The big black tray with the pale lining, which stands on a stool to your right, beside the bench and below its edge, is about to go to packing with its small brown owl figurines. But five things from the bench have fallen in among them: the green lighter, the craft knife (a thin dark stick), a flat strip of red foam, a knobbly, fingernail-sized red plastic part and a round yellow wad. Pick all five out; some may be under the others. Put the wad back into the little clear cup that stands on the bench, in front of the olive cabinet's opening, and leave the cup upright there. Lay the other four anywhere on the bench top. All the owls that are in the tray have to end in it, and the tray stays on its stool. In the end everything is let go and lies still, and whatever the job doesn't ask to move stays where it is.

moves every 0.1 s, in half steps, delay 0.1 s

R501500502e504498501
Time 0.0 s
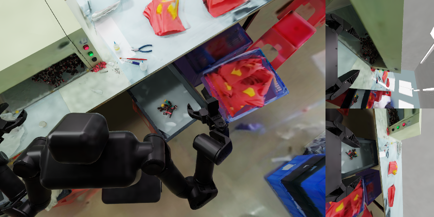C577 R544731315469559575592498539095e537735207 L323732310533529590594501465094e356738193

R506504508497498495500e512490503
R515508516497496489500e526480504
R520512528494494482500e535470507
R524520535491492479500e548458512
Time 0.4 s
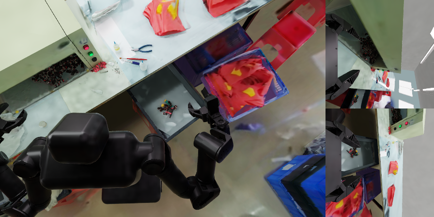C577 R547731317471561574591494541095e540732208 L323732310533529590594501465094e356738193

R526524544490486475500e555448518
R527534550487484470500e560442525
R525542558486482466500e563434536
R519552565485478463500e564426547
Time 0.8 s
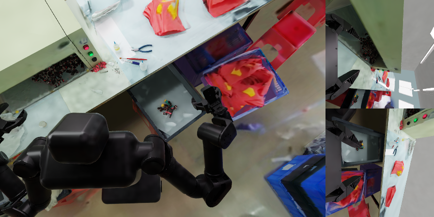C577 R552736327479571567584478550095e551721213 L323732310533529590594501465094e356738193

R514564567483474461500e562422559
R506578567481470460500e557422570
R496592565482466458500e549422583
R487604561482462458500e540426595
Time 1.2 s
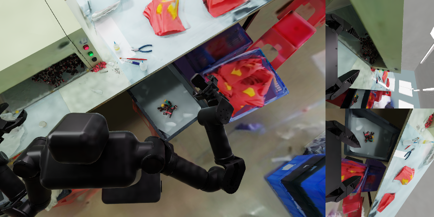C577 R554750344491583555560460570095e564705228 L323732310533529590594501465094e356738193

R477618552480456458500e529432606
R469630542480450458500e518440616
R460640527479446460500e507450621
R454648511478444464500e493462626
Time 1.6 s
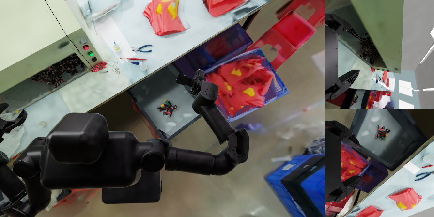C577 R549770354499589545525457587095e568693247 L323732310533529590594501465094e356738193

R448654493477440467500e480476627
R445656474478438472500e469488624
R449648458478436474500e458496617
R448642446479436478500e449510611
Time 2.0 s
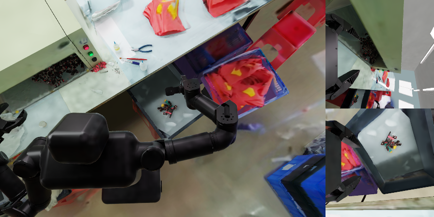C577 R537800353503594533476468592095e564688272 L323732310533529590594501465094e356738193

R450636430478436482500e444520601
R455626418477438486500e440528590
R459612416476442490500e436532581
R468598416477446492500e437534569
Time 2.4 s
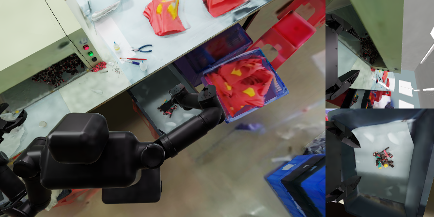C577 R524828338501598518431487571095e551693293 L323732310533529590594501465094e356738193

R475584419479450493500e440536557
R480570425481458495500e445534546
R483556436484464498500e452530535
R490542448486470497500e461524525
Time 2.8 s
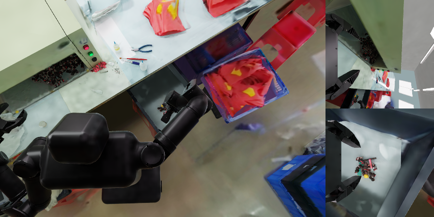C577 R519841325499600506413496549095e541698303 L323732310533529590594501465094e356738193

R496530460490480498500e471518517
R497516479494488499500e483510510
R501506490e493504504
hold
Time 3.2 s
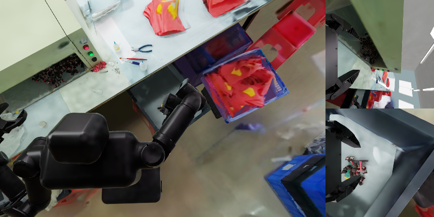C577 R518846318500600500407500538095e536702306 L323732310533529590594501465094e356738193

hold
hold
hold
R500502498500500500484
R500504498500498500484
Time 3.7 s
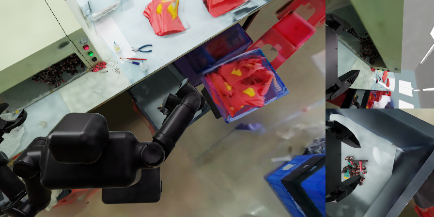C577 R518846318500600500407500537093e536702306 L323732310533529590594501465094e356738193

R500504498500498500471
R500504498500498500477
R500504498500498500470
R500506498500498500479
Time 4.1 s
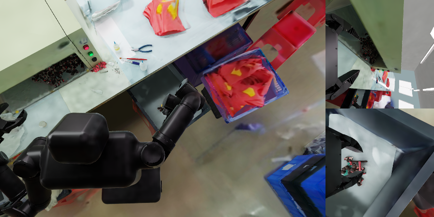C577 R518847317501600500407501536065e535702306 L323732310533529590594501465094e356738193

R500506498501500502471
R500506498501500502479
R502506500500498500472
R504506501500498500480
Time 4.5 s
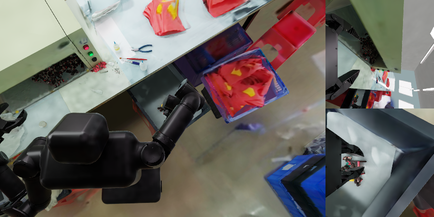C577 R518848317500600500406500535034e535703306 L323732310533529590594501465094e356738193

R500506500500500500487
R498506500500500500495
R498506501
R499506504
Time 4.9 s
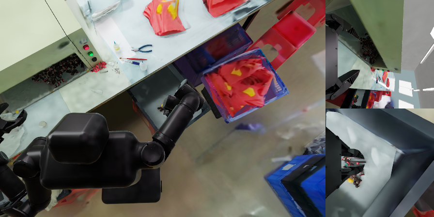C577 R518849317501600500406501535019e535704306 L323732310533529590594501465094e356738193

R500504502
R498504501
R496504501
R496506501
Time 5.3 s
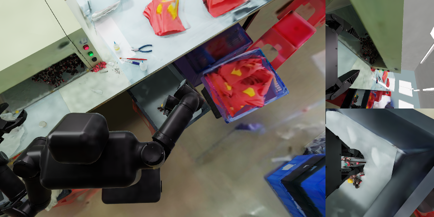C577 R519850317501600500406501535019e534705306 L323732310533529590594501465094e356738193

R498506501
R498506501
R498506501
R496506501
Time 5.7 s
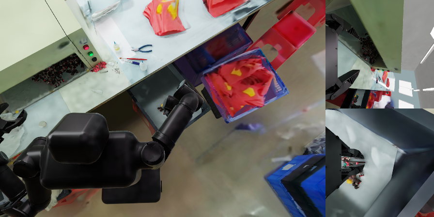C577 R519851317501600500406501535019e534706306 L323732310533529590594501465094e356738193

R496506501
R496506501
R498506500
R498506501
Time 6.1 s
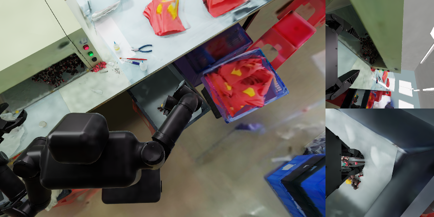C577 R518852317501600500406501535019e533707306 L323732310533529590594501465094e356738193

R498506501
R496506501
R498506500
R498506501
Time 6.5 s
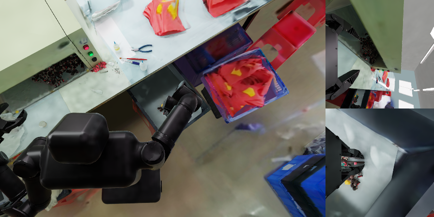C577 R518854317501600500406501535019e533708306 L323732310533529590594501465094e356738193

R498506501
R496506501
R500500500
hold
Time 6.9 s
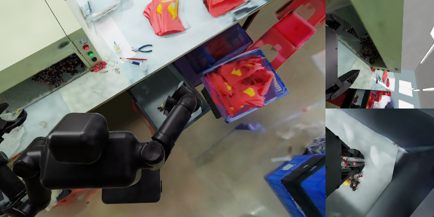C577 R519854317501600500406501535019e532709306 L323732310533529590594501465094e356738193

R500498500
R500496502
hold
hold
hold
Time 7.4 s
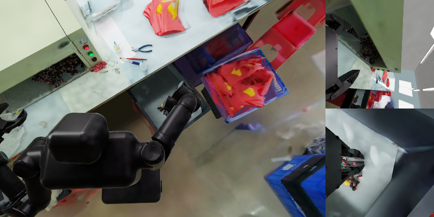C577 R518854317500600500406500535019e532709306 L323732310533529590594501465094e356738193

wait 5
R500498500
R500498500500500500482
R500500500500500500482
R500500500500500498488
R500500498500500498494
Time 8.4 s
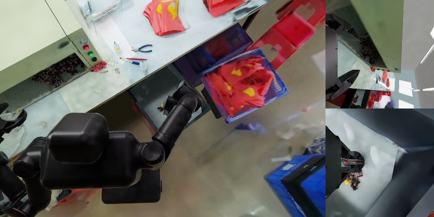C577 R519854317501600501406500535008e533708306 L323732310533529590594501465094e356738193

R499500498498500500494
R500500500500500500494
hold
hold
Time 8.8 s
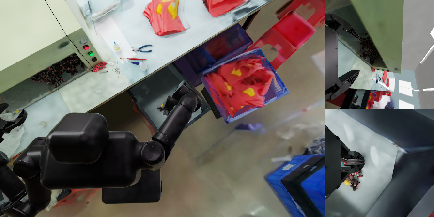C577 R519854317501600500406501535008e533708306 L323732310533529590594501465094e356738193

hold
hold
R499494489
R496488483
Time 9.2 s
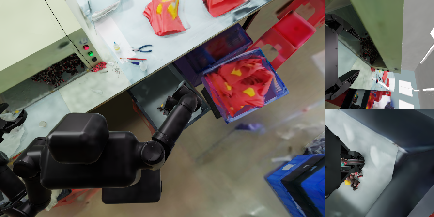C577 R518853317501600500406500535008e533708306 L323732310533529590594501465094e356738193

R495478472
R494474467
R494462467
R494452474
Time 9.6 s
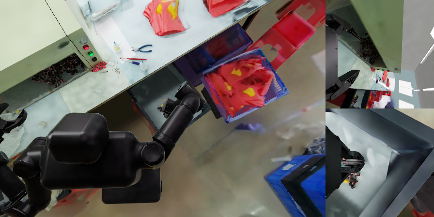C577 R517848310501600500406501535008e537703305 L323732310533529590594501465094e356738193

R497446487
R498446493
R500466500
R500488502
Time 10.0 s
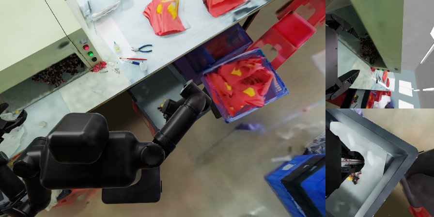C577 R517839308501600500406501535008e540696304 L323732310533529590594501465094e356738193

hold
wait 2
R495462503
R490424508
R475398518
